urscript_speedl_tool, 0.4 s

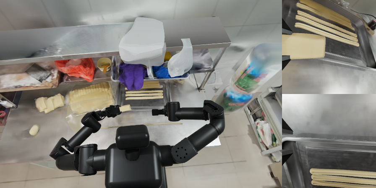R 186 1265 593, -2 87 50, -6 -50 87, 27. L -191 1243 587, 55 66 51, 24 45 -86, 34. Camera 1373, -1 86 51, 100 1 0

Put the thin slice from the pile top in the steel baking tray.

speedl(in_tool([0.000, 0.000, 0.000, 0.00, 0.00, 0.00]), a=5) # right
rq_move(190) # right
speedl(in_tool([0.105, 0.002, 0.102, -0.19, 0.14, 0.18]), a=5) # left
rq_move(198) # left
